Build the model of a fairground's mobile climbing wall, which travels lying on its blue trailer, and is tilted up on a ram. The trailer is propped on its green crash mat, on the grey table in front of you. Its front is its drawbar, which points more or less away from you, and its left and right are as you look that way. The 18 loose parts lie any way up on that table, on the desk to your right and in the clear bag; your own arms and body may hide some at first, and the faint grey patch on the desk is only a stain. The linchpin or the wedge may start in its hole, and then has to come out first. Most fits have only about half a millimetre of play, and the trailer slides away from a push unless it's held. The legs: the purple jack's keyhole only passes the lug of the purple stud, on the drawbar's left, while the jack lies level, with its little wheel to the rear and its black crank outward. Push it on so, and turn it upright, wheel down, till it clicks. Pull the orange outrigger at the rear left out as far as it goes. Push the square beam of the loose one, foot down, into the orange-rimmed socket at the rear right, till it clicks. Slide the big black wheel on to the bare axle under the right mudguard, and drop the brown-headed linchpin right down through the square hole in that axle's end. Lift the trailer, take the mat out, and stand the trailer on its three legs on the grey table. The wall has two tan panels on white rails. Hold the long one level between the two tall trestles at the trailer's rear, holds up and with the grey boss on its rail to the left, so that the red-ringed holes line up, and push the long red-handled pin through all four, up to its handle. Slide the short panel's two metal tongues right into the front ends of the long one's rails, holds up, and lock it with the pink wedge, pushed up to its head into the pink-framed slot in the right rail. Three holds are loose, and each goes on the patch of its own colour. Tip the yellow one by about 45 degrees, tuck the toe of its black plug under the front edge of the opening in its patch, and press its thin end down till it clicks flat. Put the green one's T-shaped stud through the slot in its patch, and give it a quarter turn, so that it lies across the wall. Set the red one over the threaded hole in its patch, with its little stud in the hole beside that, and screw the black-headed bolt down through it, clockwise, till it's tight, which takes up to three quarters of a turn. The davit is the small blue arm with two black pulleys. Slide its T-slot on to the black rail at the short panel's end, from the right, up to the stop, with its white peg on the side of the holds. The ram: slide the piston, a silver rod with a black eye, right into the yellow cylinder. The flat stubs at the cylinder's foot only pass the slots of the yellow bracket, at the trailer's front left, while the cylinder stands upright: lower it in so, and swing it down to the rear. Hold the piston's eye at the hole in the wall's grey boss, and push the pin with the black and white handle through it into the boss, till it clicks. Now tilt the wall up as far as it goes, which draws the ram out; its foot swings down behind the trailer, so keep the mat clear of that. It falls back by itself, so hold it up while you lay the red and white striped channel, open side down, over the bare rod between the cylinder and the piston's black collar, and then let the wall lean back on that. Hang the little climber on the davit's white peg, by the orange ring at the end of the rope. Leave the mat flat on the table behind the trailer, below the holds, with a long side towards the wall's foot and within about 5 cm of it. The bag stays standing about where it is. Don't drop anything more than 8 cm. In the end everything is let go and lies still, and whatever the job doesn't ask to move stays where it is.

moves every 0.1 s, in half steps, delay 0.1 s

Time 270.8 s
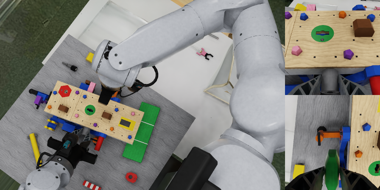C577 R478735307485599504464498407016e556672342 L461751280525570567594500465020e444673166

R427526437500496490490
R446520449500498493490
R471512472
R489504487e480484498
Re494480505
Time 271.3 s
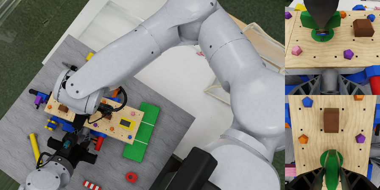C577 R465741294492600502466500406016e533673336 L461751280525570567594500465020e444673166

R498498506
hold
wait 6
R500504500499500502490
R502506501498498503490
R504506501e499466512
